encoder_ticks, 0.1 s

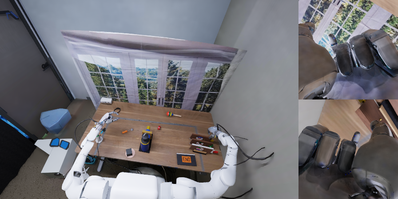R joints -32 -68 -14 -53 -44 40 21, 547 -640 142, -2 -17 -98, -99 17 -1, 29, tips -45 -149 226, -41 -185 226, -17 -148 123, 4 -150 118, 19 -160 112. L joints 60 48 -2 -93 -18 -18 -12, 598 266 302, 29 -89 -34, 95 31 -1, 31, tips -69 139 224, -69 180 224, -34 144 124, -13 145 122, 3 152 113. Camera -98 -29 1280, 69 1 -72, 5 -100 4
1682,1270,1886,1443,1545,2505,2290,29,-45,-149,226,-41,-185,226,-17,-148,123,4,-150,118,19,-160,112,2726,2593,2022,993,1840,1840,1912,31,-69,139,224,-69,180,224,-34,144,124,-13,145,122,3,152,113

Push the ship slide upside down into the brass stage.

1687,1273,1883,1445,1544,2505,2291,31,-45,-150,226,-41,-185,226,-17,-148,123,4,-150,118,19,-160,112,2726,2593,2022,993,1840,1840,1912,34,-69,140,224,-69,180,224,-34,144,124,-13,145,122,3,152,113
